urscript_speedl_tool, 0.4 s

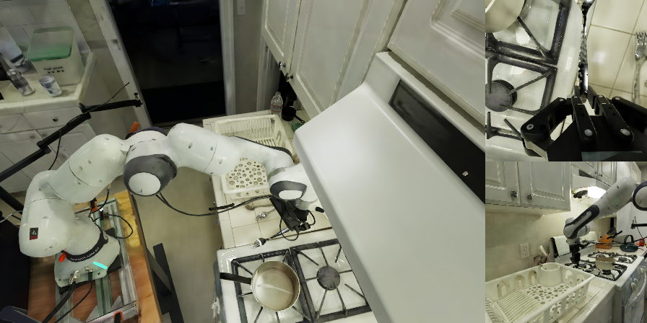R 194 908 428, -7 99 -10, -43 6 90, 15. Camera 966, 0 77 64, 100 0 0

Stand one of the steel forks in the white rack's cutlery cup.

speedl(in_tool([0.004, 0.006, -0.012, 0.00, -0.04, 0.00]), a=5)
rq_move(254)
